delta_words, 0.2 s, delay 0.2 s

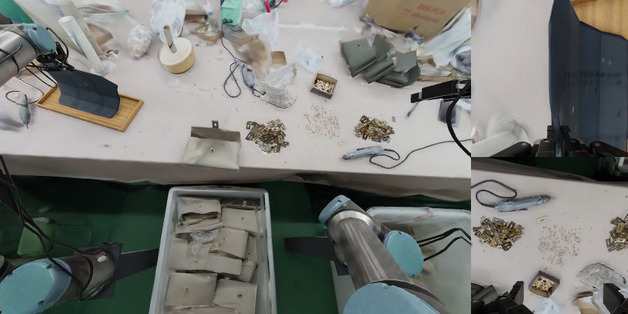R 524 336 337, -2 88 48, -100 1 -6, 88. L -713 567 685, 10 94 33, -27 34 -90, 9. Camera 762, 4 91 42, 100 -4 0

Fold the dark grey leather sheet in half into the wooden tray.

L right 5 down 27 away 17 tipaway 0 close 9
